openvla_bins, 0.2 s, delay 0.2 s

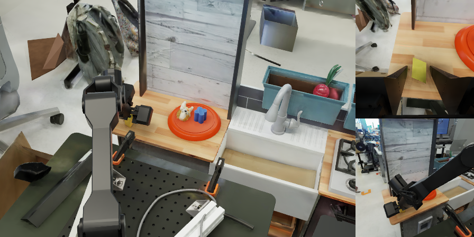R -164 -9 1378, 16 19 97, 96 20 -20, 48. Camera 982, 1 -72 -69

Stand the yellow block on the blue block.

127 128 128 128 128 128 146
